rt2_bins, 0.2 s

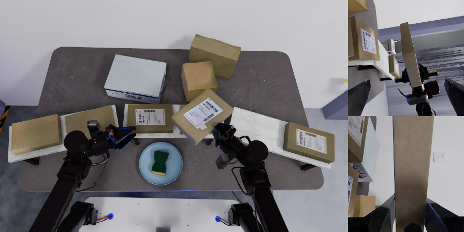R 304 -169 294, 74 67 -6, 7 0 100, 29. L 267 114 296, 42 -91 -4, -11 -10 99, 91. Camera -13 0 1041, 42 -4 -91, 0 -100 4

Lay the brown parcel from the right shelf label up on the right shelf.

0 128 82 124 122 137 73 207 157 162 122 160 108 163 0
